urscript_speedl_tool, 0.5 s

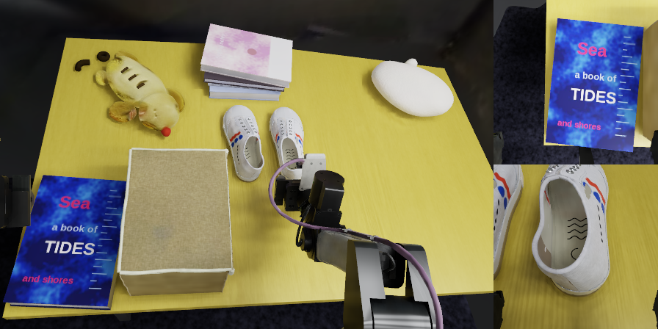R 234 775 452, -2 52 85, 100 -5 6, 90. L -295 547 248, -4 88 47, 99 -1 10, 90. Camera 853, 12 84 52, 99 -14 0

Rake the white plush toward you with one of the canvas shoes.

speedl(in_tool([-0.006, -0.002, 0.029, 0.00, 0.15, -0.01]), a=5) # right
rq_move(0) # right
speedl(in_tool([0.000, 0.000, 0.000, 0.00, 0.00, 0.00]), a=5) # left
rq_move(0) # left
